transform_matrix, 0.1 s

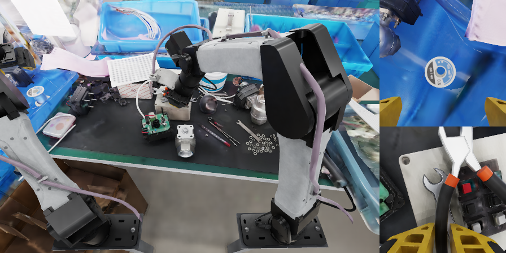R 382 43 88, 29 32 -90, 92 -35 17, 12. L 444 559 167, 39 15 -91, 35 -94 -1, 76. Camera -76 0 566, 59 0 -81, -1 -100 0
right matrix: 0.263 0.921 0.288 0.382 0.879 -0.352 0.321 0.043 0.397 0.169 -0.902 0.088; gripper: 0.012
left matrix: 0.855 0.346 0.385 0.444 0.310 -0.938 0.154 0.559 0.415 -0.013 -0.910 0.167; gripper: 0.076

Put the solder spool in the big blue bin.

right matrix: 0.267 0.923 0.276 0.380 0.880 -0.350 0.320 0.043 0.393 0.158 -0.906 0.088; gripper: 0.000
left matrix: 0.860 0.352 0.369 0.442 0.317 -0.936 0.156 0.560 0.400 -0.017 -0.916 0.160
